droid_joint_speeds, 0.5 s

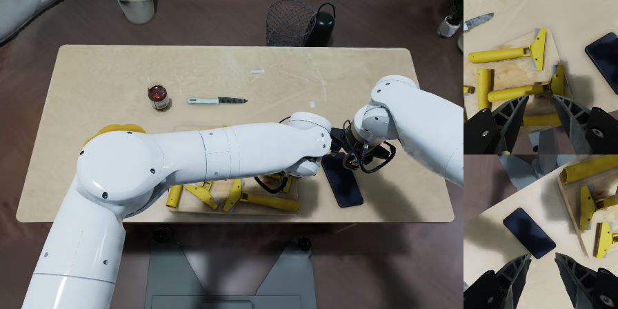R joints 18 -47 -44 -81 -4 -34 53, 473 -270 113, 1 0 -100, 37 93 0, 39. L joints 5 -91 14 -71 -160 29 73, 434 -100 93, 18 4 -98, -26 -96 -9, 39. Camera 154 11 851, 38 1 -93, 6 -100 2

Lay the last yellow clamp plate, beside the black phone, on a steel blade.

[0.00, 0.00, 0.00, 0.00, 0.00, 0.00, 0.00, 0.51, -0.07, 0.41, 0.00, -0.39, -0.01, 0.03, -0.01, 0.51]
